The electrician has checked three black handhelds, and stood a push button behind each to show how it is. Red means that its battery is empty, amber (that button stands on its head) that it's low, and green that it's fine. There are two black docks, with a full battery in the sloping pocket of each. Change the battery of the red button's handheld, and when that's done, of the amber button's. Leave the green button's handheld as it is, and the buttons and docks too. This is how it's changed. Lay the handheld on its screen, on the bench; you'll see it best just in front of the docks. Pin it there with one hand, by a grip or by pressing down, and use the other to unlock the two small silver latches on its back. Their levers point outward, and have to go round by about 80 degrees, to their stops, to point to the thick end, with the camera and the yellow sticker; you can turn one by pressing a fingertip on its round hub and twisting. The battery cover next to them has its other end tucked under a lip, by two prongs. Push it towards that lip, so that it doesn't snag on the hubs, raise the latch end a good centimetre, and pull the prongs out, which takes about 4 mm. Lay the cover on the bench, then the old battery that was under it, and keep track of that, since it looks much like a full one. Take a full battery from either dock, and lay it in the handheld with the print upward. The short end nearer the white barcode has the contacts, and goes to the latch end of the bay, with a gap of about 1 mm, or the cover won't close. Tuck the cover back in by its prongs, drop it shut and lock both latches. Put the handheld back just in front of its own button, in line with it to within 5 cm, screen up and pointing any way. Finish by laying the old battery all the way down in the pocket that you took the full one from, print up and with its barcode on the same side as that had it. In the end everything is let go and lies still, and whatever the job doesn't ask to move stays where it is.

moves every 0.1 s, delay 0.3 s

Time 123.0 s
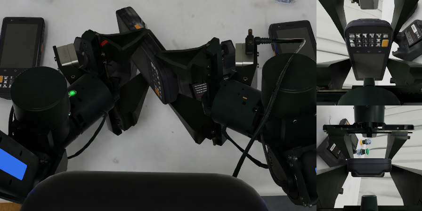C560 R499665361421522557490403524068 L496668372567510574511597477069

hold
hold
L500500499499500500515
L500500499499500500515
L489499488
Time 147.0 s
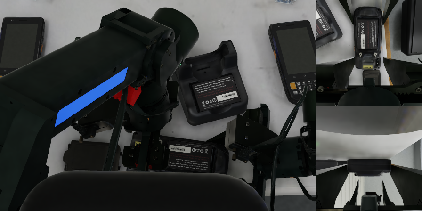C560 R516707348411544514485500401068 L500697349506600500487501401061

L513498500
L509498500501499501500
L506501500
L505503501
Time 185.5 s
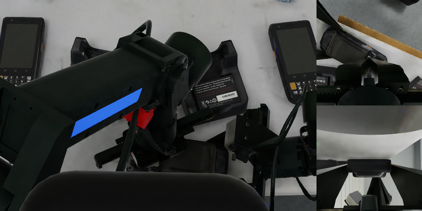C560 R516707348411544514485500401068 L497703345501600502409501458000

L499507497
L499507497498476500500
L499506497498454499500
L500506497498441499500
L499506498498437499500
L499506498498436499500
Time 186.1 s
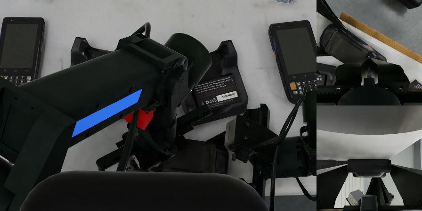C560 R516707348411544514485500401068 L497703345501600502422502437000

L499506498498436499500
L499506498498436499500
L499506497498436499500
L499506497498436499500
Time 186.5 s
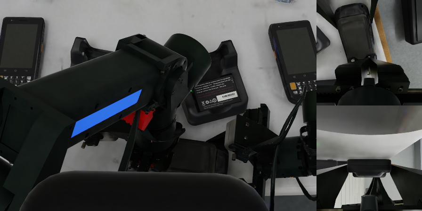C560 R516707348411544514485500401068 L497703345501600502488502401000

L499506497498436499500
L499506496498458500500
L498506494497481500500
L498497493497495501500
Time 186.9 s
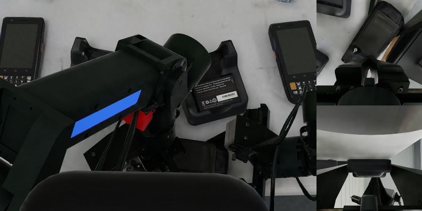C560 R516707348411544514485500401068 L498703346501600503562502421000

L498488493497498501500
L500490502497499501500
L503494514
L503501519
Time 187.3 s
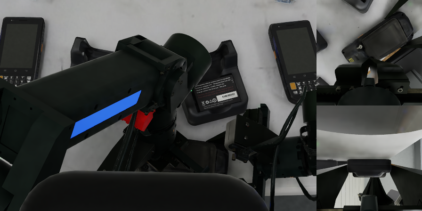C560 R516707348411544514485500401068 L497702346500600502574502432000

L501504517497500501500
L499502509497500501500
L498501499497501501500
L499505494497501501500
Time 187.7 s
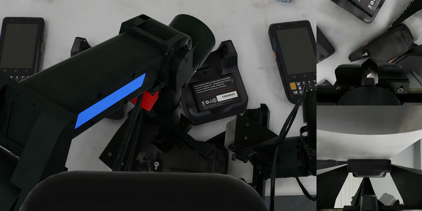C560 R516707348411544514485500401068 L499701354501600504575502433000

L499509495
L500511495
L499512495
L499508495
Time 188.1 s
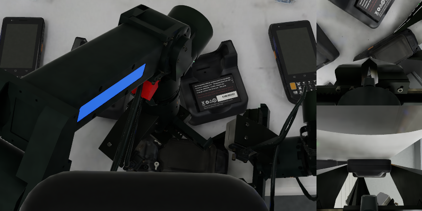C560 R516707348411544514485500401068 L499701355500600503574502433000

L499506495
L499506495
L499506495
L499506495498523501500
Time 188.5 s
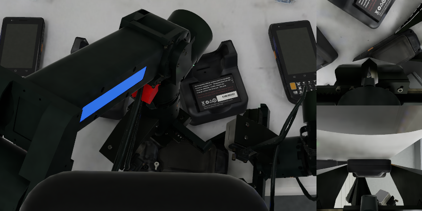C560 R516707348411544514485500401068 L499703355500600503574502433000

L500506496498545502500
L500505496499559502500
L499505496499562502500
L498505496499563502500
L497505497499563503500
L497505497500564503500
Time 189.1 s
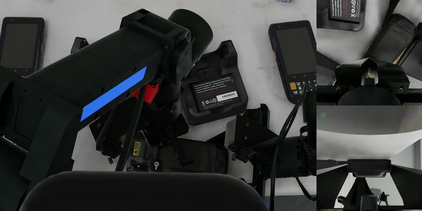C560 R516707348411544514485500401068 L499703355502600503522503402000

L496505498500564503500
L495505499500563503500
L495505499501563504500
L496505499500541503500
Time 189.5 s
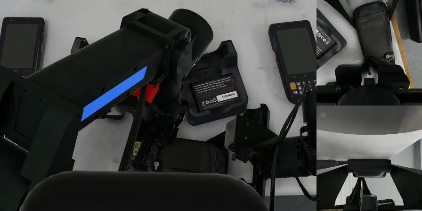C560 R516707348411544514485500401068 L500703354503600502446503416000

L497505499500519502500
L497496498499505502500
L497487498
L487482496
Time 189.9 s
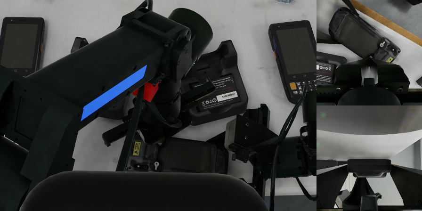C560 R516707348411544514485500401068 L499703355502600502411503455000

L479478496
L473476496
L471478497
L483485499
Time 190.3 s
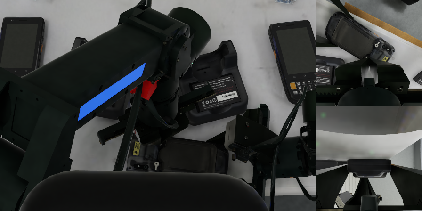C560 R516707348411544514485500401068 L496699352501600499410500456000

L495491501
L501495501
L501496501
L501496501
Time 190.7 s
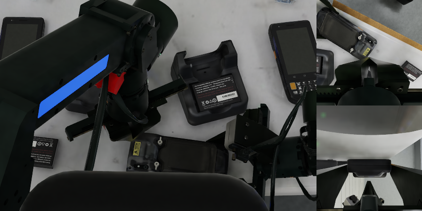C560 R516707348411544514485500401068 L488694351501600499410500456000

L501496501
L500496501
L500497501
hold
hold
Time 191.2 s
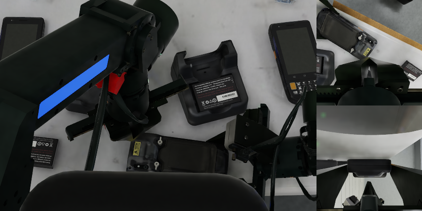C560 R516707348411544514485500401068 L488694351501600500410501456000

hold
L490494502504498493514
L480488504508495486509
L475483508510493481512
L476484510511493480506
R500485499 L479485508510495481511
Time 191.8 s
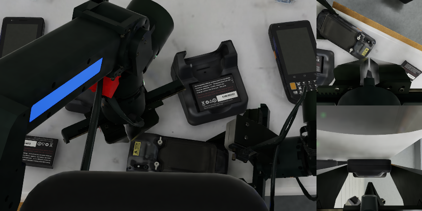C560 R516707348411544514485500401068 L485692350507600504412508454010

R500470497 L480485507510495481508
R499470498 L489489506508497486505
R494461499502497506490 L488488506508497486509
R491450499503496509490 L484486506509496483508
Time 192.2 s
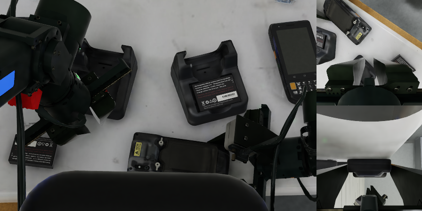C560 R517707347415550515483500401068 L474686352527594519421533448021

R490445500499500515490 L479483508511494481512
R487446501495503521490 L483482508512494480508
R486450501491506524490 L492482507512495480512
R486449502491506525490 L496482508512495479509
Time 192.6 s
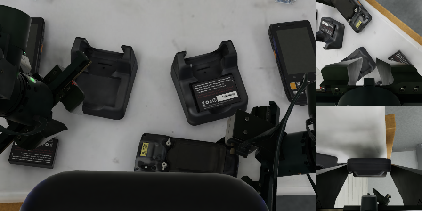C560 R519700345418556515479496402068 L466682353541586531433552447033

R486448503492506525490 L503483508512495479513
R487449502492505525490 L506482507512494479509
R486451502493504525490 L513482507512494480512
R486451503493504525490 L517481508512494480508
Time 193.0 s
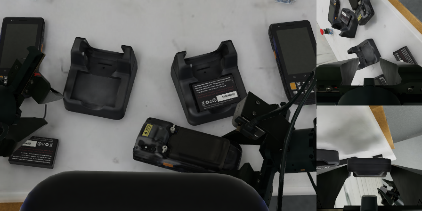C560 R519694345416550520464474411068 L463677355556569546452572451049

R485451504493504524490 L525482507512494479512
R484452504493503523490 L529481506512494479509
R484453503494502522490 L520485505509497486505
R483455502494502522490 L508488505506498493500
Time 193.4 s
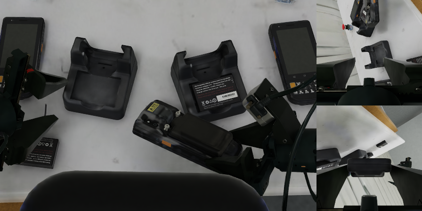C560 R518689346414543527453452426068 L468673356565548559474587458063

R482456504494502521490 L501493503503499497500
R482458505494502520490 L501498500
R482459506494502519490
R482461505494502518490
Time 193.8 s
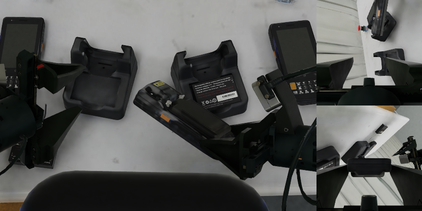C560 R516684348413535535451432445068 L473670358567536565486592464068

R482462506494501517490 L501498499
R481463506494501517490
R481463506495502517490
R480463506495502516490
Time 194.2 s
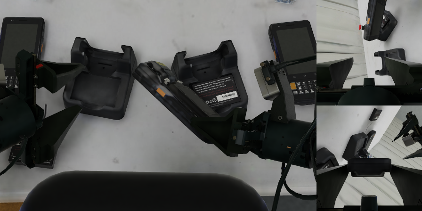C560 R512680351415530542454417467068 L473670358567535565486592464068

R480465505495501516490
R480465505494501516490
R480462507495502516490
R480462508495502516490
